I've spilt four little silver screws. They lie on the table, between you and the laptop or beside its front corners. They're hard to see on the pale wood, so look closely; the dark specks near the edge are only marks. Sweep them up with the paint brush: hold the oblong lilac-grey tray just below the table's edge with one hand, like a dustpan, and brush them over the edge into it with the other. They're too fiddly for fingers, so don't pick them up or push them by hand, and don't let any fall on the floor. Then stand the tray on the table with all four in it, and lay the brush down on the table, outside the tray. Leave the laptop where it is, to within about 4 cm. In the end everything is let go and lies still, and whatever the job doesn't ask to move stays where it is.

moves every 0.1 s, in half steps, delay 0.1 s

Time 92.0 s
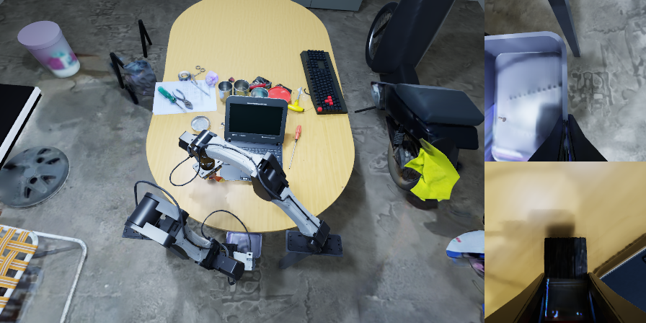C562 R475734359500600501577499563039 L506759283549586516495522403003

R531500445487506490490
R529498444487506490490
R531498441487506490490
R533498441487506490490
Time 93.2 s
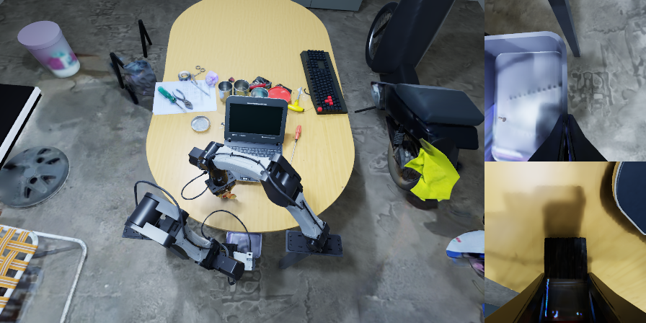C562 R490733338511598483583500556039 L506759283549586516495522403003

R540500436482506486490
R540500436484506486490
R540500434484506488490
R538500434487506490490
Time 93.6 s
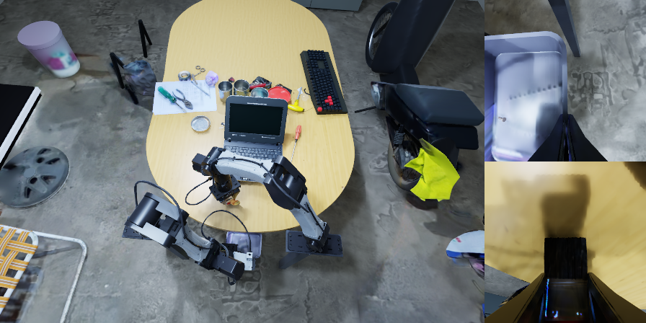C562 R495733330515596476585500553039 L506759283549586516495522403003

R536500435489506491490
R530502438491506493490
R528504438493506495490
R528504438495506495490
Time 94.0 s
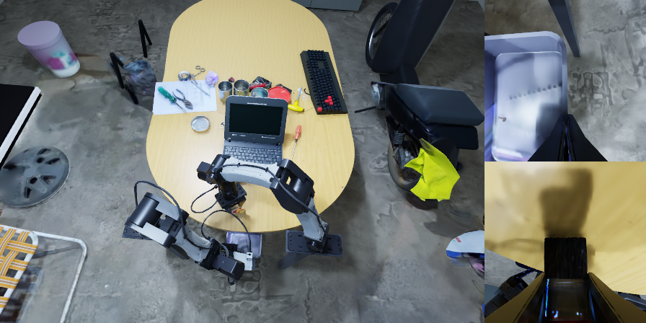C562 R501732321517595472586500551039 L506759283549586516495522403003

R530504438495508495490
R528504440497508496490
R528506440497508496490
R526506440497508496490
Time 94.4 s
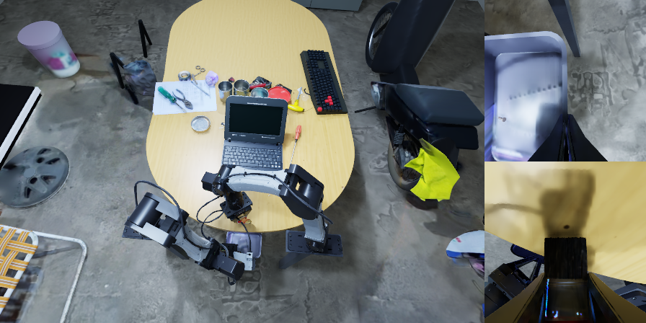C562 R506732312516594471587500549039 L506759283549586516495522403003

R526506440497508496490
R523506445496508497490
R521506449495508495490
R519506457497506494490
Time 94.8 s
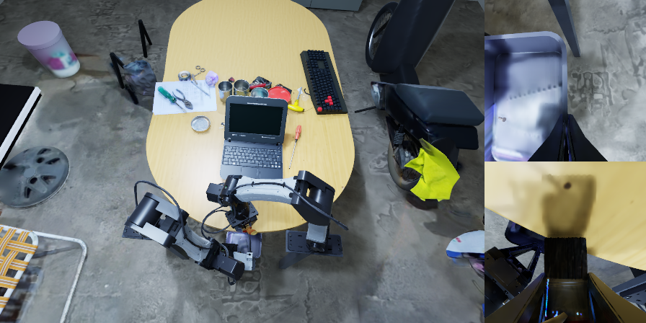C562 R510732303515594470589501546039 L506759283549586516495522403003

R517506463497504494490
R514504472497502494490
R511500478497502494490
R510488485497500494490
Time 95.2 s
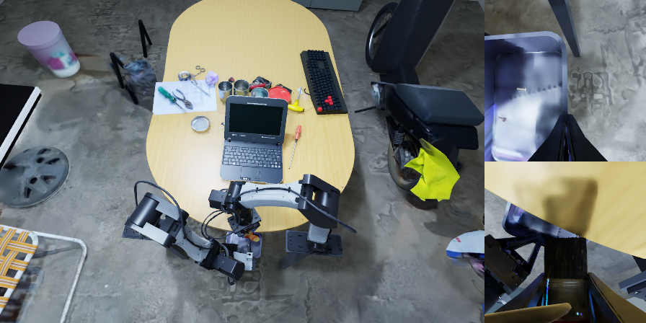C562 R512732299514594470590501545039 L506759283549586516495522403003

R511478489497500492490
R516480502497508492490
R522484513497514490490
R531488536497528492490
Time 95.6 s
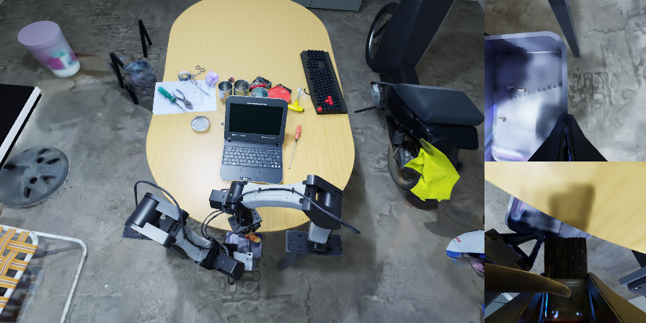C562 R512730299512595470590502543039 L506759283549586516495522403003

R541492553495540491490
R553498562495548491490
R554500559494548489490
R552502556492546489490
